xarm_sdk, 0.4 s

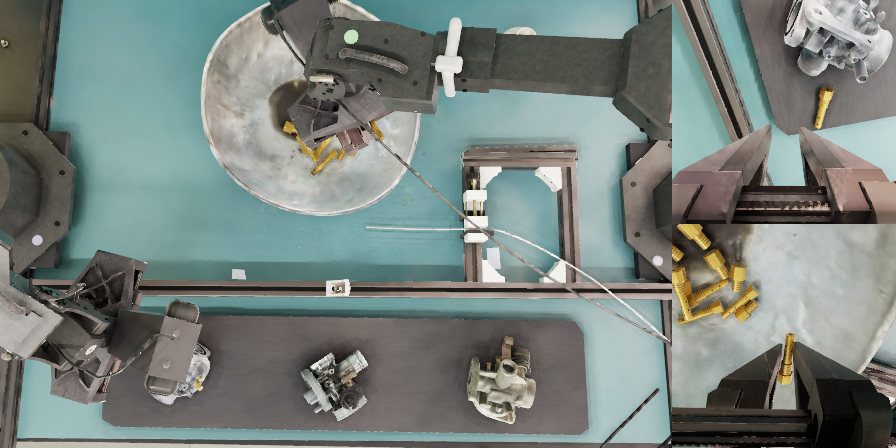R 95 -24 94, 7 -20 -98, 44 -87 21, 6. L -163 257 87, -1 -4 -100, -97 23 0, 21. Camera -164 11 793, 18 1 -98, 2 -100 0
right.set_servo_cartesian([94.9, -23.5, 93.7, 168.0, 1.7, 26.2])
right.set_gripper_position(74)
left.set_servo_cartesian([-162.7, 257.4, 86.9, -179.8, -2.5, -103.5])
left.set_gripper_position(261)

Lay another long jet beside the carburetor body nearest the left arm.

right.set_servo_cartesian([61.5, -49.0, 136.4, 169.7, 1.6, 33.1])
right.set_gripper_position(0)
left.set_servo_cartesian([-134.6, 237.7, 112.6, -181.0, -2.4, -96.7])
left.set_gripper_position(275)
